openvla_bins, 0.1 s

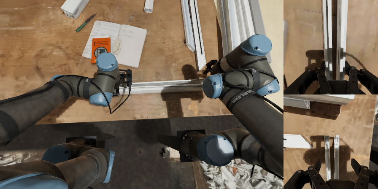R 356 -74 709, -3 28 96, 6 96 -28, 87. L -143 -35 768, -3 29 96, 7 96 -28, 60. Camera 728, 3 -29 -96

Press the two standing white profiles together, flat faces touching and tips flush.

128 128 128 128 128 128 255 128 128 128 128 128 128 149
